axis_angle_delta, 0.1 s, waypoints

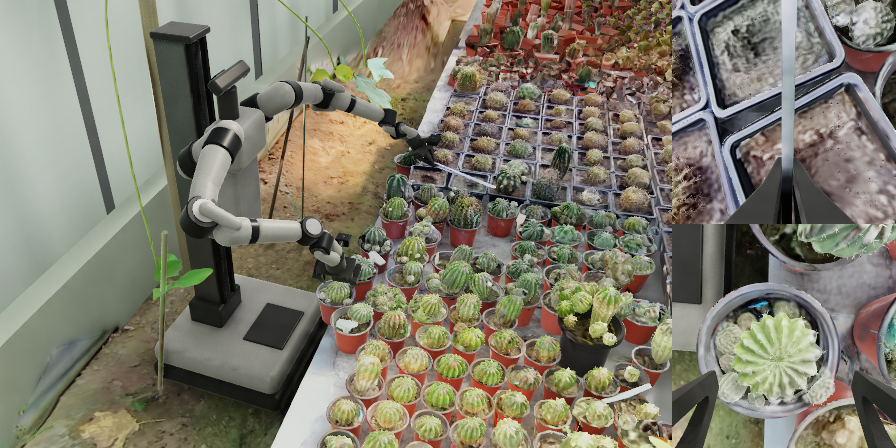R 374 -139 145, -2 35 -94, 100 9 1, 82. L 475 613 161, 66 6 -75, -28 -91 -31, 6. Camera 846 -1447 1299, -29 77 -56, 94 35 0

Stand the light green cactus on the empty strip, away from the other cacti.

right position: -0.7 1.0 -2.2; rotation: -0.07 1.00 -0.07 1.2; gripper: 8.3
left position: 0.2 0.1 -2.3; rotation: 0.80 0.13 0.58 0.2; gripper: 0.0
